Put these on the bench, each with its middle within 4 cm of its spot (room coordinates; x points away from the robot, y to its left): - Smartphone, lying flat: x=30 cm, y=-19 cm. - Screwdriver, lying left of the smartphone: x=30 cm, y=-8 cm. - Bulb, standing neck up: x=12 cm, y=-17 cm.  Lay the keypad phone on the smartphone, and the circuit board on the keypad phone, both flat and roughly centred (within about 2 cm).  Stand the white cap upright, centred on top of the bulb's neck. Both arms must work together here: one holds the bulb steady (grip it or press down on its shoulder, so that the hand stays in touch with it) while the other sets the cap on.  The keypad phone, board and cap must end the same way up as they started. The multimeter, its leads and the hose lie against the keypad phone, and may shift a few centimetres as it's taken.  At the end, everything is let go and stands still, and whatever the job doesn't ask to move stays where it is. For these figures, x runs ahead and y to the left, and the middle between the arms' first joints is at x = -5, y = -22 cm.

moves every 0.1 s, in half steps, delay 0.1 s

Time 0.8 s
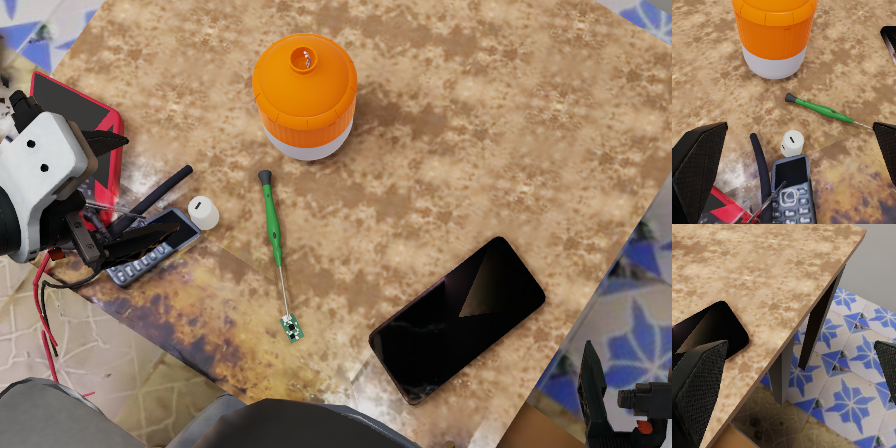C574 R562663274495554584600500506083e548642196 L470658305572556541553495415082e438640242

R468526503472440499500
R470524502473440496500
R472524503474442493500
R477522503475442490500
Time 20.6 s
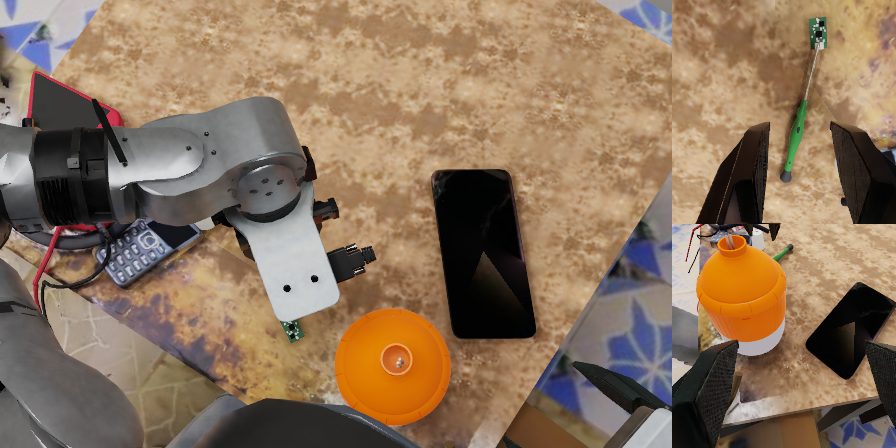C574 R541654262437544564572501570071e547643195 L493672296502600496404501471033e447619290

L480544549539526514500
L485536532524516508500
L495526525517510502500
L498512517509502500500
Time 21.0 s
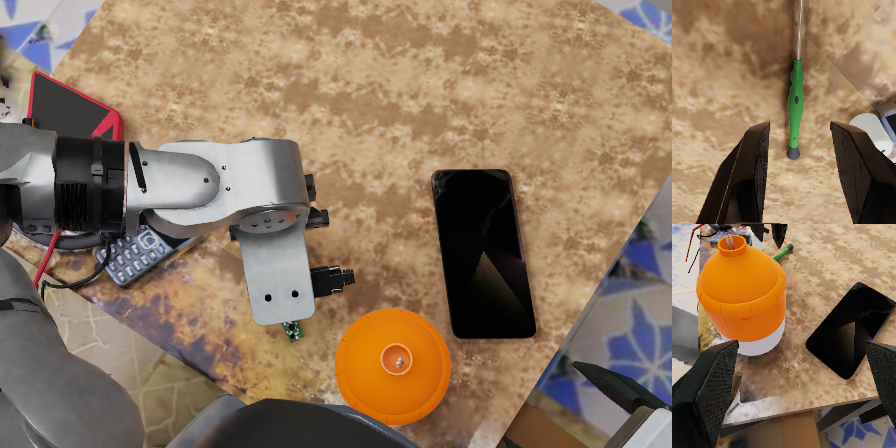C574 R541654262437544564572501570071e547643195 L490679302497599512401499484033e448619291

L502504513
L503498510
L503498510
L502498508
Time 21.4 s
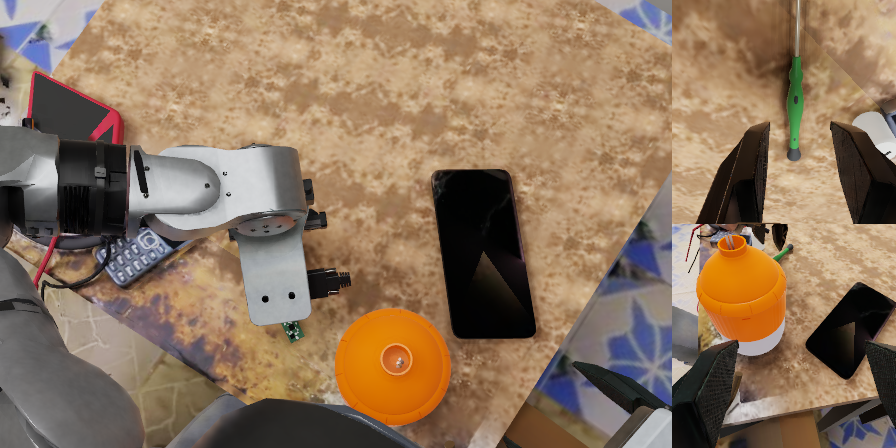C574 R541654262437544564572501570071e547643195 L490680302497599513401499485033e448620291

L502498508
L502498508
L502498508
L502498508
L502496508
L502496508
L502498508
L502498508
L501512515
L500526522
L499534521
L498536514
L497528508
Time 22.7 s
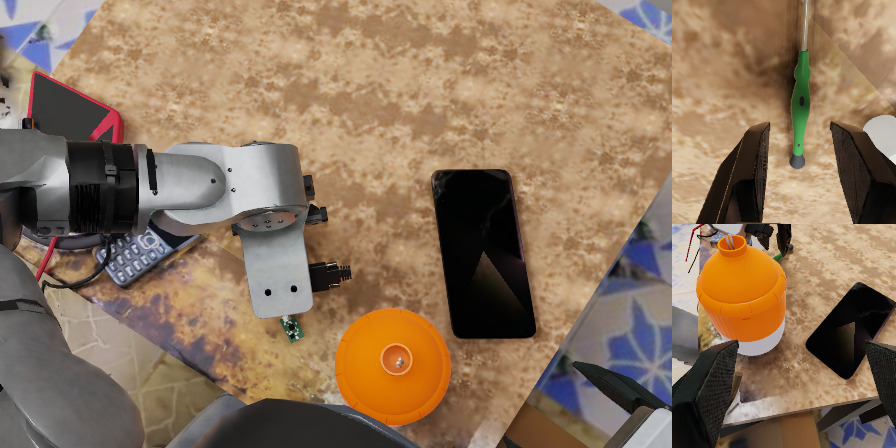C574 R541654262437544564572501570071e547643195 L490684304498599513401500484033e449621291

L499522507
L499512507
L501510506
L498506505503500501468
